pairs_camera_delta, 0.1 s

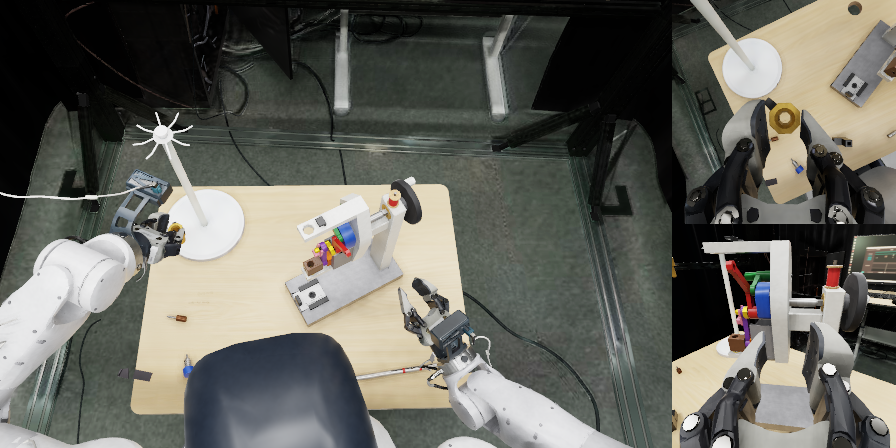R 140 121 999, -54 -84 9, 82 -50 27, 33. L -298 11 958, 26 -25 93, 92 36 -16, 27. Camera 1255, 2 -44 -90

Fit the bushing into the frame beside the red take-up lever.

R: position x=+0 y=-2 z=-3 rotation rx=+0.2 ry=-0.1 rz=+0.0 grip=+1 | L: position x=+19 y=-11 z=-12 rotation rx=+0.4 ry=+0.9 rz=+2.1 grip=-27
